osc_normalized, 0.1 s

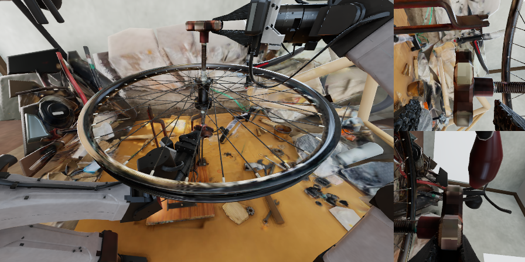R 262 -11 605, 12 99 6, -16 -4 99, 16. L 274 46 301, 94 -31 11, -13 -6 99, 62. Camera -85 6 556, 85 9 -52, 8 -100 -4

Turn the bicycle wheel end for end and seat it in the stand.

[-0.005, 0.003, 0.000, 0.000, 0.000, 0.000, 1.00, 0.014, -0.004, 0.004, 0.000, 0.000, 0.000, -0.31]
